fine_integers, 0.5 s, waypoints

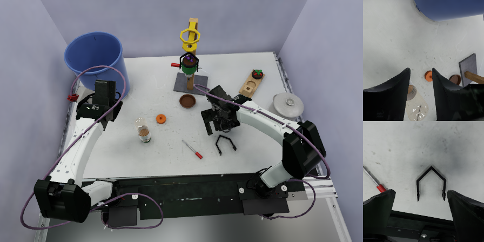R 249 -147 93, 29 7 -95, 25 -97 0, 88. L 314 284 203, 62 29 -73, 75 -50 44, 35. Camera -158 35 957, 47 -2 -88, -5 -100 0
24930,-14739,9332,-30441,-3941,-4668,8841,31383,28361,20328,23890,15241,11216,3456

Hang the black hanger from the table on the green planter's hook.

21433,-17858,6614,-31051,-4488,-52,8906,26899,35831,17026,26277,15966,12290,3494
